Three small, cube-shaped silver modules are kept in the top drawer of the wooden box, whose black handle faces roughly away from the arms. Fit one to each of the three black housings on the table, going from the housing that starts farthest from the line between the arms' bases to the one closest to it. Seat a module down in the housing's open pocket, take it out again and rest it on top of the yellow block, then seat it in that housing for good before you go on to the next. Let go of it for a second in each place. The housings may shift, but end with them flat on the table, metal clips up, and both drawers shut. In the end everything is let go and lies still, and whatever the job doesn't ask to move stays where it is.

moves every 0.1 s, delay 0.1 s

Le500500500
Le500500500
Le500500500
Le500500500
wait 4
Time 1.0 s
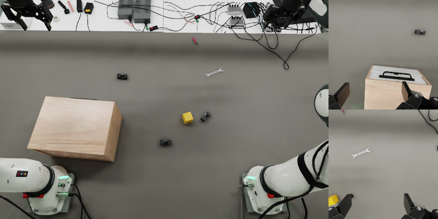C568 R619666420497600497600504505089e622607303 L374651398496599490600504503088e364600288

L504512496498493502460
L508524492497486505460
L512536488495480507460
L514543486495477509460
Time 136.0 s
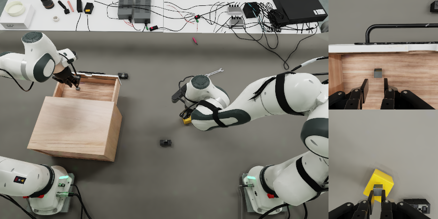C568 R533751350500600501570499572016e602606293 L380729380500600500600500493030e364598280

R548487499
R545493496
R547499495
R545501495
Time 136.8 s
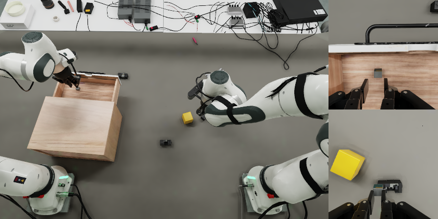C568 R554750354503600500570498571016e609603289 L380729380500600500600500493030e364598280

R520502494
R516503494
R512504494
R511505494
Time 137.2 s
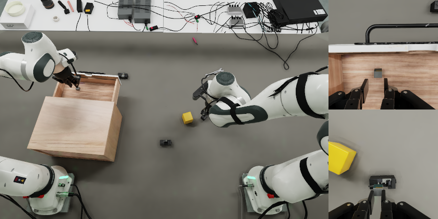C568 R560753354502600500571498571016e610603289 L380729380500600500600500493030e364598280

R510506495
R509506495
R507507496
R505509496
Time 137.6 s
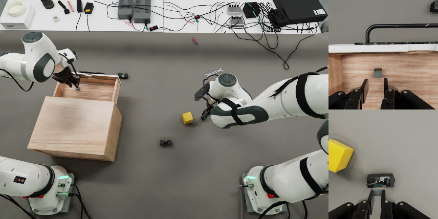C568 R561754353502600501571498571016e610603289 L380729380500600500600500493030e364598280

R504511496
R504510496
R504509497
R504506497
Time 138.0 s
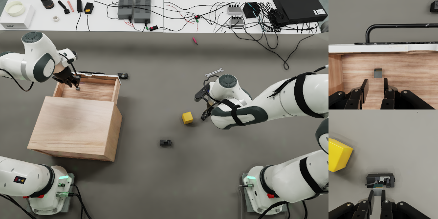C568 R562755353501600501571499570016e610603290 L380729380500600500600500493030e364598280

R504505498
R503504498
R503503498
R503503498
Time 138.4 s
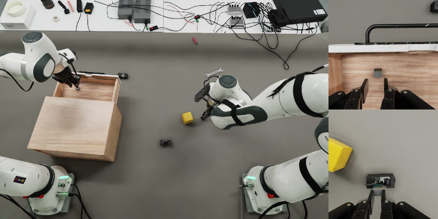C568 R562756353501600501570499571016e610604290 L380729380500600500600500493030e364598280

R502502497
R501501498
R499500498
R498500499
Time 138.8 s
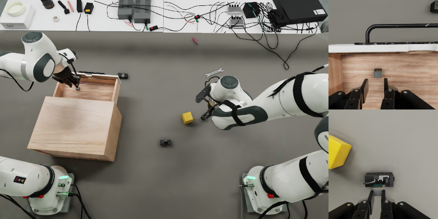C568 R563757353500600500569499572016e610604291 L380729380500600500600500493030e364598280

R498499499
hold
hold
hold
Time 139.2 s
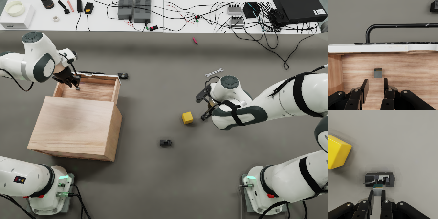C568 R562757352500600500570500572016e610604291 L380729380500600500600500493030e364598280

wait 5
R501501502
R502502503
R503504504
R504505505
R504507504
R503508504
R503509503
R503509503
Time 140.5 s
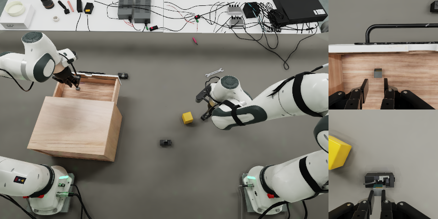C568 R563757353500600500570500571016e610604291 L380729380500600500600500493030e364598280

R503508503
R503506504
R503504504
R503503504
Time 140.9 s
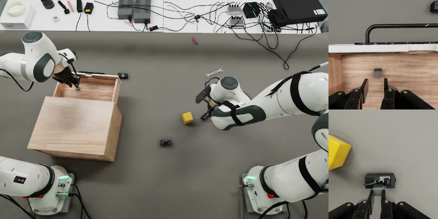C568 R563759352499600500570500571016e609604292 L380729380500600500600500493030e364598280

R503503504
R503503504
R502503504
R501502503
R500501502
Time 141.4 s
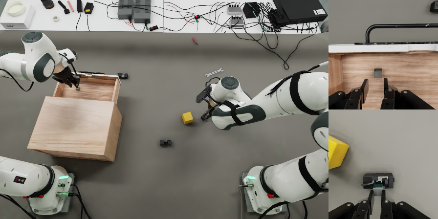C568 R563759353499600500570500571016e609605293 L380729380500600500600500493030e364598280

R499500502
R499499502
hold
hold
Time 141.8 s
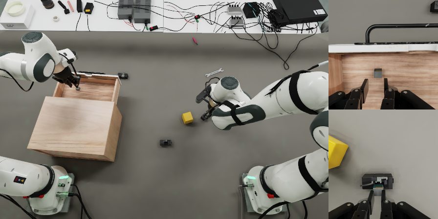C568 R563760353500600500569500572016e609605293 L380729380500600500600500493030e364598280

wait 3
R500502499
R500503500
R500504500
R500505500
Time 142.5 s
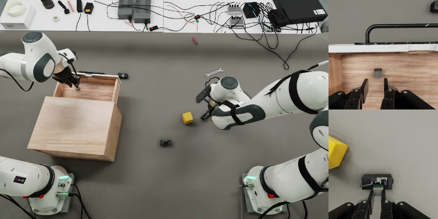C568 R564760354500600500569500572016e609605294 L380729380500600500600500493030e364598280

R499505501
R498506501
R497505502
R496506502
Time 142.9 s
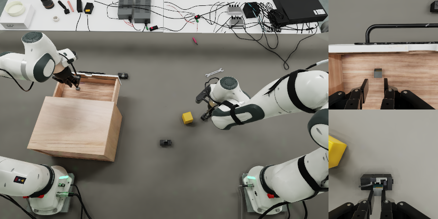C568 R564761354500600500569500573016e608605295 L380729380500600500600500493030e364598280

R496506502
R496505502
R497503502
R497502501
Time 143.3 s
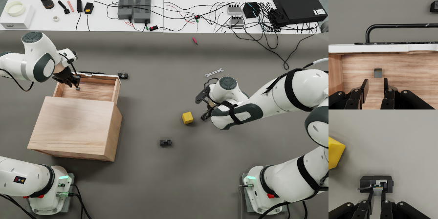C568 R563763354500600500569500573016e608606296 L380729380500600500600500493030e364598280

R497500501
R497500500
R498500500
R498500500
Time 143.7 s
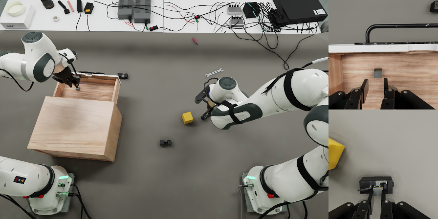C568 R563763354500600500569500572016e608606297 L380729380500600500600500493030e364598280

R498500499
hold
hold
hold
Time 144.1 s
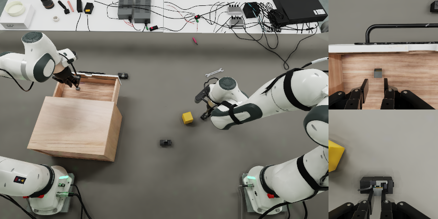C568 R563763355500600500570500572016e607606297 L380729380500600500600500493030e364598280

hold
hold
hold
R501500499500499500515
R501500499500499500515
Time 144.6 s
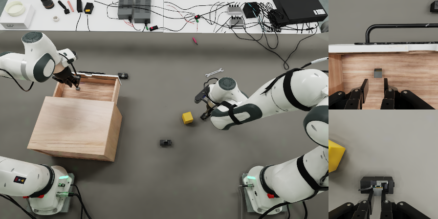C568 R562763354500600500570500572016e607606297 L380729380500600500600500493030e364598280

R501500499500499500515
R501500499500499500507
hold
hold
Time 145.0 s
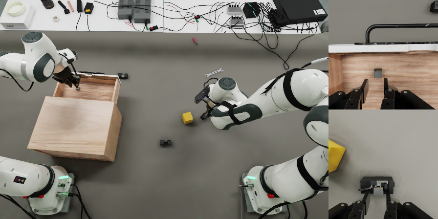C568 R563763354500600500570500572031e607606297 L380729380500600500600500493030e364598280

hold
hold
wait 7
R501496500
R502493499
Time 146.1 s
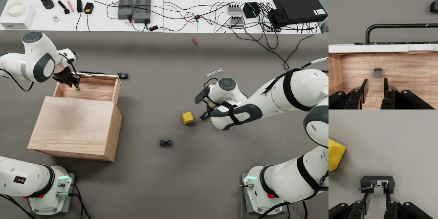C568 R563763354500600500569500572031e607606297 L380729380500600500600500493030e364598280

R503488497
R504483496
R504477496
R505471495
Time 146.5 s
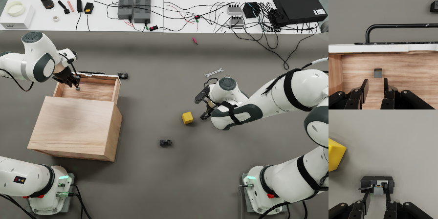C568 R563762355500600501568499573031e608606295 L380729380500600500600500493030e364598280

R508464495
R511458494
R524455496
R537455498
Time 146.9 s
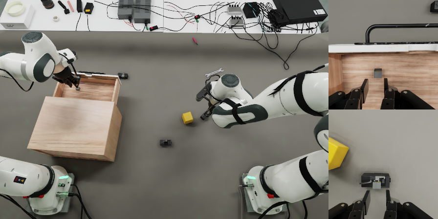C568 R564755355500600501568499573031e611603290 L380729380500600500600500493030e364598280

R547461499
R552468500498502501500
R552474499498502501500
R537481496498502501500
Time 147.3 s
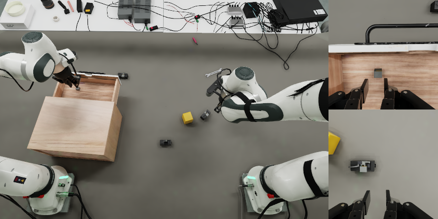C568 R577745357501600502568498573031e618600280 L380729380500600500600500493030e364598280

R535483496498502501500
R535483497498502501500
R540482499
R532484499
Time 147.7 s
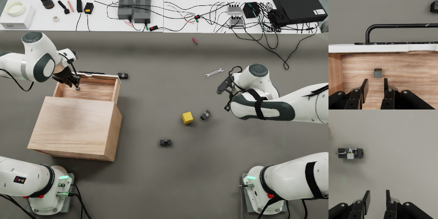C568 R588742358501600501568498573031e622599274 L380729380500600500600500493030e364598280

R530484499
R527485497
R526486497
R525487497
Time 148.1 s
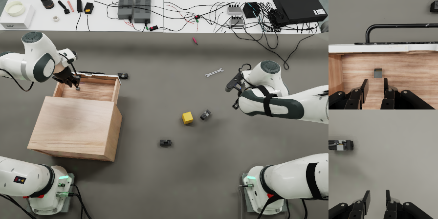C568 R597739360500600501569499573031e624599271 L380729380500600500600500493030e364598280

R519488497
R516489496
R514489496
R514490496
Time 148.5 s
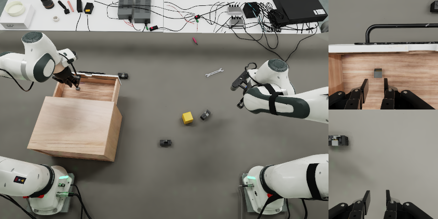C568 R602738360500600501569500572031e626599269 L380729380500600500600500493030e364598280

R514489497
R514489497
R514489497
R513490497
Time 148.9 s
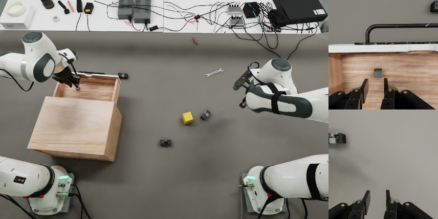C568 R604737361500600501569500572031e626599268 L380729380500600500600500493030e364598280

R510491496
R508491496
R506492495
R505492495
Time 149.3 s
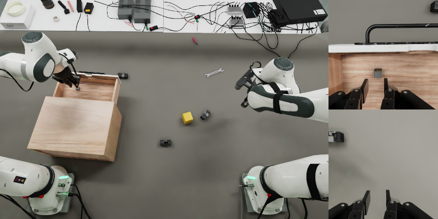C568 R606737361500600501569500572031e627599268 L380729380500600500600500493030e364598280

R505492495
R505492495
R504492496
R503494498
R501497499
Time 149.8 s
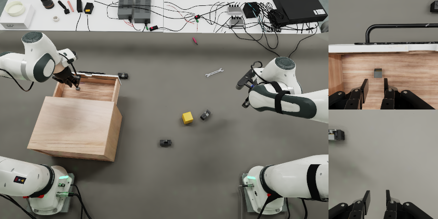C568 R607735360500600500569500572031e627599266 L380729380500600500600500493030e364598280

hold
R499502499
R499503500
R499502501
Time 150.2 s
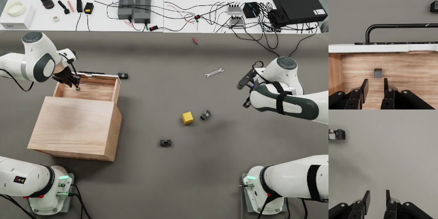C568 R608734359500600500569500572031e627599264 L380729380500600500600500493030e364598281

R499502502
R499501502
R499501502
R499501502
R499501502
R499501502
R500501502
R500501502
R500501502 L501506500
R500501502 L501510500
R500501502 L501511500
R500501502 L501513500500501500500
R499501502 L501513500
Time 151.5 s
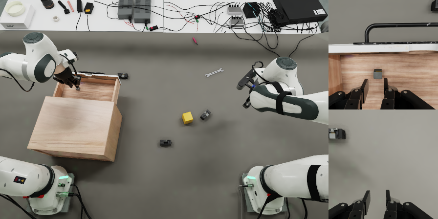C568 R607735359500600500569500572031e627599264 L380730380500600500600500492030e364599282

R499501502 L501513500
R499501502 L501512500
R499500502 L500512500
L500509500
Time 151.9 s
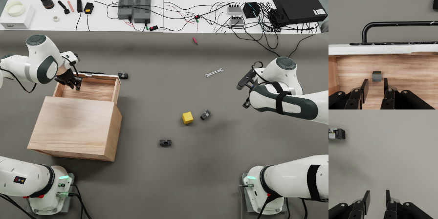C568 R607735359500600500569500572031e627599265 L380734380500600499600500492030e365599284

L500508500
L500507500
L500505500
L500504499
